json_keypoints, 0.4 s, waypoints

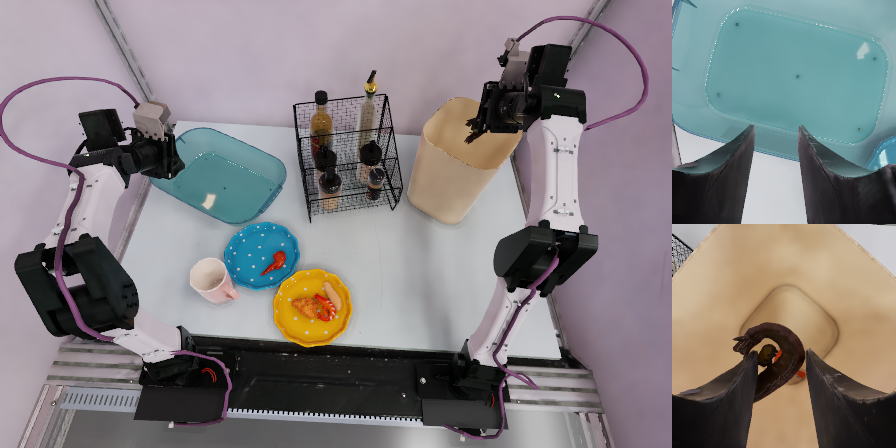R 513 -332 296, 75 12 -65, 10 -99 -7, 34. L 431 386 206, 78 -20 -59, -24 -97 1, 30. Camera -114 -8 864, 51 0 -86, 4 -100 2
{"right": {"points": [422.7, -346.3, 374.3, 510.4, -305.7, 298.3, 515.5, -358.9, 294.6]}, "left": {"points": [337.1, 409.8, 277.0, 425.0, 361.3, 206.7, 437.3, 410.0, 206.3]}}

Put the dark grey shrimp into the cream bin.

{"right": {"points": [461.9, -334.2, 236.9, 521.3, -316.7, 133.6, 522.4, -336.6, 132.8]}, "left": {"points": [337.2, 409.6, 276.9, 425.2, 361.5, 206.5, 437.2, 409.5, 206.1]}}
